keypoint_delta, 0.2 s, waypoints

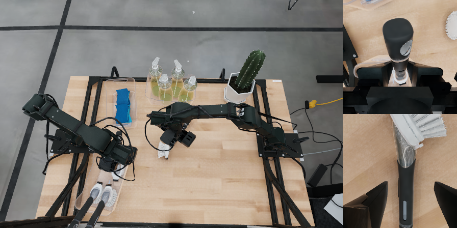R 22 952 308, -4 100 -6, -81 0 59, 48. L -222 907 220, 3 99 12, 97 0 -26, 27. Camera 1039, 1 92 40, 100 -1 0

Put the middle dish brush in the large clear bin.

R503525498496499502503499497 L500501500513500499485500507
